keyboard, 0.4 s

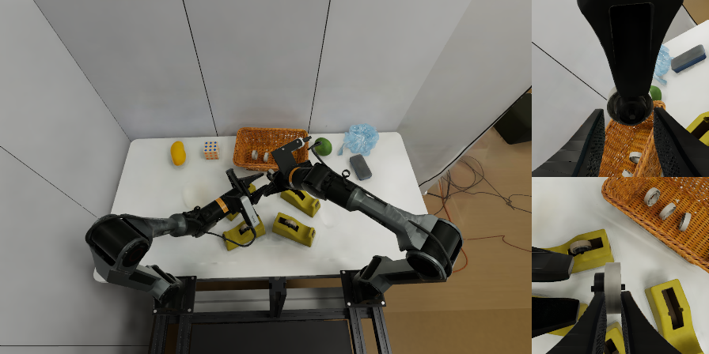R 19 714 434, -41 76 51, 80 2 61, 10. L -24 725 422, 79 4 61, 43 68 -60, 34. Camera 974, -1 86 52, 100 2 0

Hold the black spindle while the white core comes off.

R> r1 x10 L> x1
